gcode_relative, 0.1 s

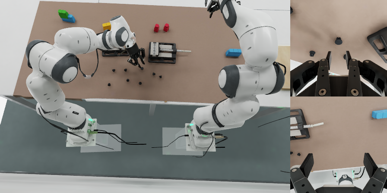R 527 -405 353, -8 -1 -100, -12 -99 2, 88. L 379 12 61, -38 -42 -82, 75 -66 0, 34. Camera -206 -27 1177, 31 0 -95, 4 -100 1

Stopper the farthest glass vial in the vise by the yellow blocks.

T2 G91 G1 X0.0 Y0.0 Z0.0 A0.0 B0.0 C0.0 S33.7
